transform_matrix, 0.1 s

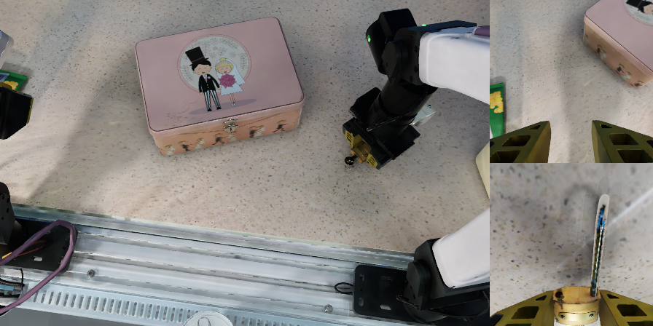R 219 -212 29, -7 12 -99, -70 -71 -4, 28. L 149 266 194, 65 -24 -72, -34 -94 0, 28. Camera -135 -67 712, 41 5 -91, 13 -99 0
right matrix: 0.709 -0.702 -0.065 0.219 -0.694 -0.711 0.115 -0.212 -0.127 -0.036 -0.991 0.029; gripper: 0.028
left matrix: 0.677 -0.344 0.650 0.149 -0.248 -0.939 -0.238 0.266 0.693 0.000 -0.721 0.194; gripper: 0.028

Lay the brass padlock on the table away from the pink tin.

right matrix: 0.698 -0.702 -0.141 0.202 -0.699 -0.711 0.081 -0.218 -0.157 0.042 -0.987 0.018; gripper: 0.010
left matrix: 0.677 -0.344 0.651 0.149 -0.248 -0.939 -0.238 0.266 0.693 0.000 -0.721 0.194
